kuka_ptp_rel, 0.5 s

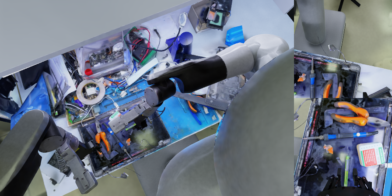R joints 63 18 -90 -104 39 58 24, 259 122 52, -5 45 -89, 99 16 3, 25. L joints -110 79 131 -118 3 -39 -77, 209 313 98, -31 -7 -95, -24 97 1, 67. Camera 129 123 819, 26 -12 -96, -43 -90 0

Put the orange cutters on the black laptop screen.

R: PTP_REL {A1 -5.56, A2 2.66, A3 2.03, A4 -1.51, A5 -0.87, A6 -5.53, A7 -2.67}
R: GRIP(25.5)
L: GRIP(68.3)
